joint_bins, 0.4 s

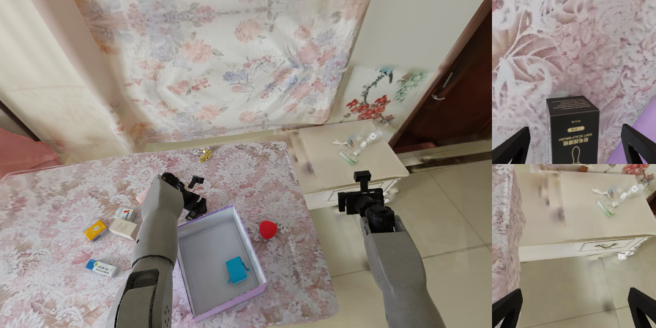R joints 7 -9 0 97 1 -40 1, 587 -295 196, 77 -9 -64, 2 -99 16, 89. L joints 22 6 9 -49 -51 42 67, 607 281 39, 6 -33 -94, -47 -84 27, 77. Torso joints -65. Base. Camera 158 61 936, 60 2 -80, 2 -100 -2

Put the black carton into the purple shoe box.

128 128 128 128 128 128 128 253 131 125 135 137 126 123 122 194 128 128 128 128
